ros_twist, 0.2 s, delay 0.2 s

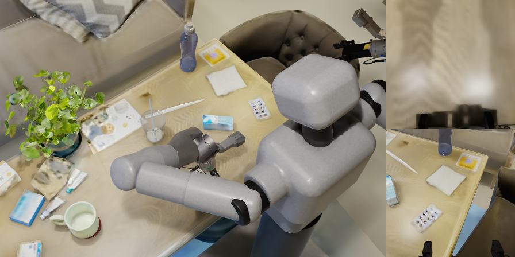R 260 -433 317, 76 31 -57, 39 -92 1, 70. L 278 72 13, 1 -23 -97, -100 0 -1, 68. Camera -311 648 1521, 44 -36 -83, -64 -77 0

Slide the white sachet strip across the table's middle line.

right_twist: {linear: {x: 0.000, y: 0.000, z: 0.000}, angular: {x: 0.00, y: 0.00, z: 0.00}}
right_gripper: {position: 0.070}
left_twist: {linear: {x: -0.003, y: 0.050, z: -0.002}, angular: {x: 0.03, y: 0.03, z: -0.02}}
left_gripper: {position: 0.068}
